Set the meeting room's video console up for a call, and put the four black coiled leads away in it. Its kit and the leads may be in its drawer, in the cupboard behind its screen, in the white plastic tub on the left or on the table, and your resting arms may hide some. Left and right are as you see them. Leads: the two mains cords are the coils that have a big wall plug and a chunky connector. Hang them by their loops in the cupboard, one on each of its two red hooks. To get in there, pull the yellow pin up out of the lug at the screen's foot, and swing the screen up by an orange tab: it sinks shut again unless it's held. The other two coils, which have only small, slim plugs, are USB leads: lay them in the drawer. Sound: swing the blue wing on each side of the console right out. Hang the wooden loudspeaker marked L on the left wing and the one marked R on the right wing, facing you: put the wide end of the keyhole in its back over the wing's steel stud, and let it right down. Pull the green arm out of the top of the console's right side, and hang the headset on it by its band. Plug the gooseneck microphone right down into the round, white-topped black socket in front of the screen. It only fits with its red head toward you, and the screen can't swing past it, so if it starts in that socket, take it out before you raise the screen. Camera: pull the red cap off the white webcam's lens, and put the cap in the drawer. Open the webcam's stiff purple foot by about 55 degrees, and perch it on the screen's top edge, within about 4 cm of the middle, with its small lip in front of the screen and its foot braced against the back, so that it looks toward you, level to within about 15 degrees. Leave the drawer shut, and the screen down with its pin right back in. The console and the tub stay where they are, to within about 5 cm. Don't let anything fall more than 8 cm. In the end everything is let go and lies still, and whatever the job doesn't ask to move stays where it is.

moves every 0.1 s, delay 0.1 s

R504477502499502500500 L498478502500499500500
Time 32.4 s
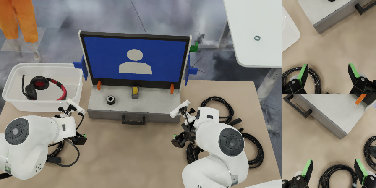C555 R540725366481582553579481558084e586620238 L436731369521586546582510444084e382620248

R508454504498504501500 L496457504499498500500
R520447508495511502500 L485448510497493500500
R529461510493516503500 L477457516496488499500
R534472516493517503500 L473465523496486499500
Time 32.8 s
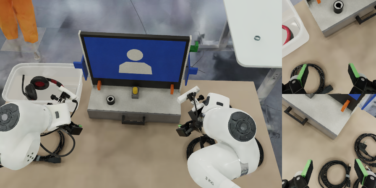C555 R546709368484584552586486549084e588621229 L432715372518587546586508450084e379621240

R531469516493517503500 L475463523496487499500
R531467514493517503500 L475460522495487499500
R532467514494518502500 L474461522495486499500
R532469515495518502500 L474462523496486499500
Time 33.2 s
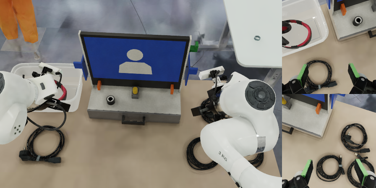C555 R561696374492588547597495525084e586621230 L421699382511589544595503469084e380621241

R531468516494518502500 L474462523496486500500
R531467516494518502500 L474462522495487499500
R532467516494518501500 L475461523495487499500
R518481509497510500500 L486477514497492500500
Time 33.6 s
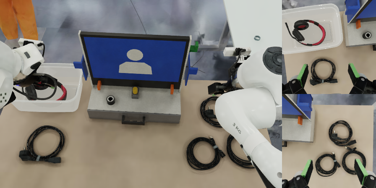C555 R574682380501591541600500498084e585620234 L410683391504591540599500489084e382620247

R504495502 L497494504
R497503498 L503504498
hold
L498499499
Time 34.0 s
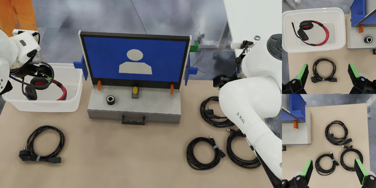C555 R577679382503592539600500493084e584620237 L408679394502592538600500493084e383620251

hold
hold
hold
hold
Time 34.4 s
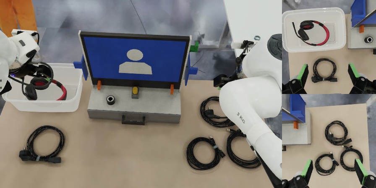C555 R577679382503592539600500493084e584620237 L407679393502592539600500493084e383620250

R487500508505500500473 L513500507505500499472
R474500516509500500473 L526499515510500499472
R466502519511500500475 L533502517511500500475
R470503519510500500460 L530502516510500500460
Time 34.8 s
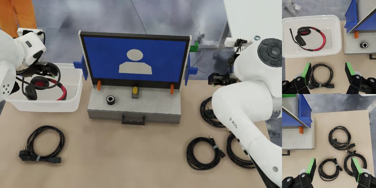C555 R570679386503588547600500493068e584620237 L415678397503588547600500493069e384620251

R472500520511500499466 L528500518511500499465
R471501519511500499475 L529501517511500499473
R471503519511500500460 L529505516511499500460
R472506519511500500468 L528506517512499500466
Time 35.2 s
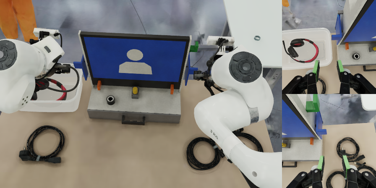C555 R558679394504580560600500494034e582620241 L428679403505580560600500493035e386620253

R472506519511500499476 L526506517512500500475
R478517514511501499480 L518517512510500499479
R486527511510501500488 L512527509509499499487
R489531508509500500500 L509530507509499500500
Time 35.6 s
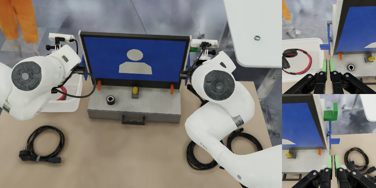C555 R548681400505571570600500493004e580620246 L437682408505571571600500493005e388621257

R490529508505500500500 L509529507506500500500
R492529507 L507528506
R492530506501500500500 L506529506
R495519505 L504518505
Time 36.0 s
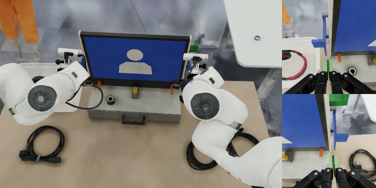C555 R544697403505565575600500493000e579621254 L441697410505565576600500493000e389622264

R496513504 L503513504
R495513503 L503513503
R495517502 L503516503
R498513504 L503512504
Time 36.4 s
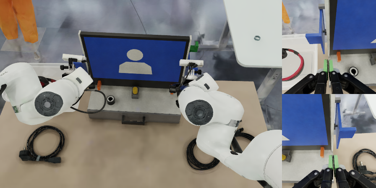C555 R542704404505565576600500493000e580622259 L443704411505565576600500493000e389623269

R498508503 L502508503
R497507502 L502507502
R497508502 L502507503
R497507502 L501506503
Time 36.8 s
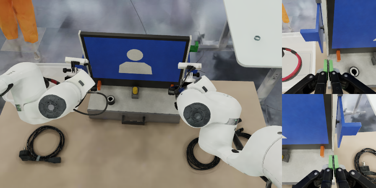C555 R542708405505565576600500493000e581622262 L444707411506565576600500493000e389624272

R498507502 L502507502
R498506502 L502507502
R498504501 L501504502
R498502501 L500501502
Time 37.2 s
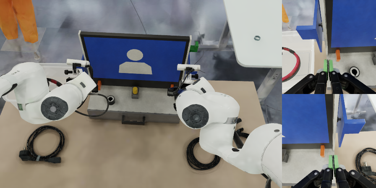C555 R541710405505565576600500493000e581623264 L444710412506565576600500493000e389624274

L499499502
hold
hold
hold
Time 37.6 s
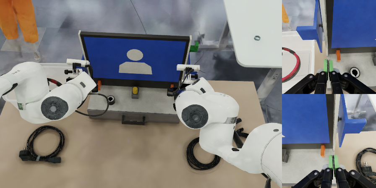C555 R541710405505565576600500493000e582623265 L444710412506565576600500493000e389625275

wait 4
R501503511 L501503511
R503506523 L501506522
R503508530 L501508530
R503508529 L500507529
R501502515 L500502516
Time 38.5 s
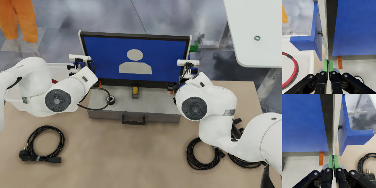C555 R542713414505565576600500493000e584625273 L444713421505565576600500493000e389627282

R500500504 L501499504
R512498498 L488498499
R525499499 L475498501
R530500506 L470500508
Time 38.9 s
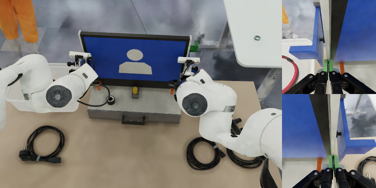C555 R545713417505565576600500493000e585627276 L442713424505565576600500493000e389629285

R529500512 L473500514
R524500517 L478500519
R523500519 L479500521
R521499521 L480499523
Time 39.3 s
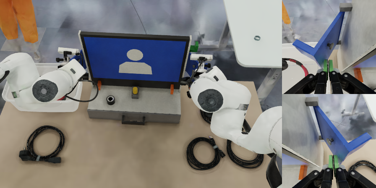C555 R556714422505565576600500493000e588628278 L432713430505565576600500493000e386630288

R518499521 L484499522
R510499514 L492499515
R506499513 L496499513
R505499513 L496498513
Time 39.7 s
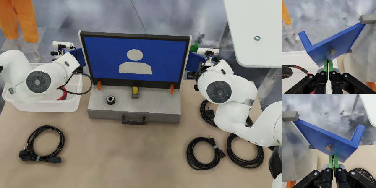C555 R563714428505565576600500493000e591630282 L426713438505565576600500493000e384633293

R506499515 L495498515
R504500510 L497499510
R503499507 L498499507
R503499506 L498499507
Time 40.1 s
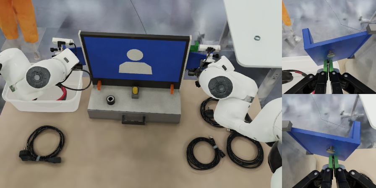C555 R564714433505565576600500493000e592632286 L425713442505565576600500493000e383635296

R503499508 L498499509
R503499509 L498499509
R503499508 L498499508
R503499508 L498499508
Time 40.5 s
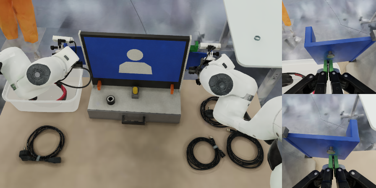C555 R565714435505565576600500493000e592633287 L425713445505565576600500493000e383636298

R502499505 L498499505
R502499503 L498499502
L498499501
L498499501
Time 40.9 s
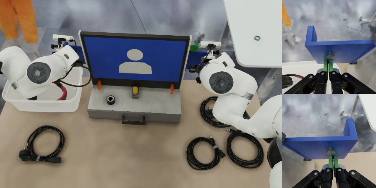C555 R566714437505565576600500493000e593634288 L425713447505565576600500493000e383637299

L498499501
L498499501
L498499501
L498499501
L498499501
L498499501
L498499501
L498499501
L498499501
R500499488 L498498488
R500499475 L497498474
R500494465 L497492464
R501488467 L498487465
R498487470 L504488468501500500514
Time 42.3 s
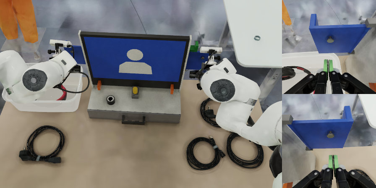C555 R565712428505565576600500493000e591629281 L424711437505565576600500493000e384632291

R496490468 L509491466
R497494477 L508494476501500500500
R494497477501500500514 L512496479502499500500
R489500474502499501510 L518501478
